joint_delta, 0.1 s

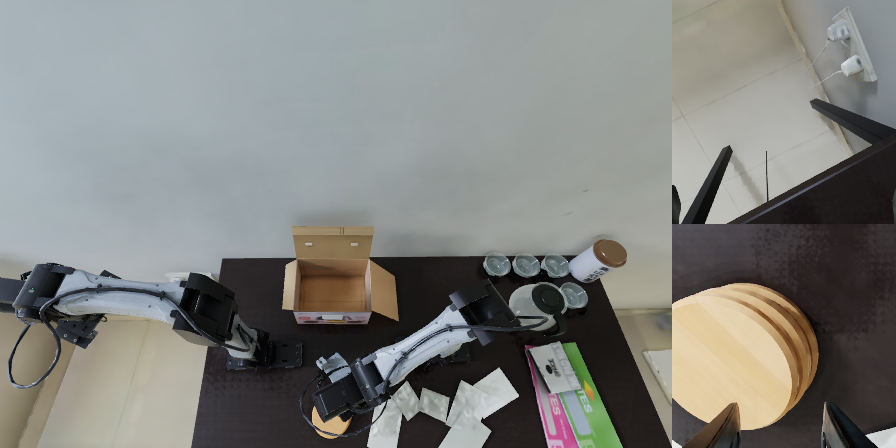R joints 114 83 48 -43 -3 78, -123 18 68, -13 18 -98, 59 -78 -22, 39. L joints 84 92 99 -84 11 19, 65 543 254, 21 20 -96, 89 -45 10, 98. Camera -162 47 1001, 50 -2 -86, -3 -100 1

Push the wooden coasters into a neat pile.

R509511655240524459541 L500500500500500500501
